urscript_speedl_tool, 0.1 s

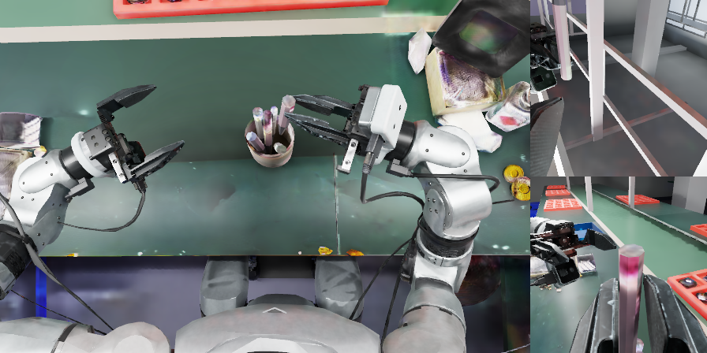R 17 432 128, -95 -2 32, 32 1 95, 13. L -153 480 133, 88 -4 48, -47 7 88, 82. Camera 701, -4 99 11, 100 4 0

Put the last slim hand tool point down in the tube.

speedl(in_tool([-0.056, 0.003, -0.001, 0.01, 0.07, 0.03]), a=5) # right
rq_move(255) # right
speedl(in_tool([0.000, 0.000, 0.000, 0.00, 0.00, 0.00]), a=5) # left
rq_move(0) # left
